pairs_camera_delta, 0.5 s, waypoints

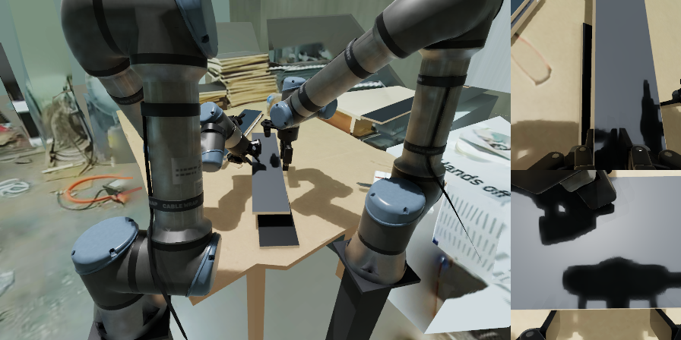R 109 -20 1031, -6 85 52, -1 -52 85, 88. L -7 -37 1010, 42 40 81, 87 -43 -24, 29. Camera 584, 0 -85 -53

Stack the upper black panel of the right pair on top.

R: position x=-17 y=-19 z=+27 rotation rx=+0.0 ry=+0.6 rz=+1.0 grip=-1 | L: position x=-7 y=-20 z=+28 rotation rx=+0.0 ry=+2.1 rz=+0.2 grip=-1
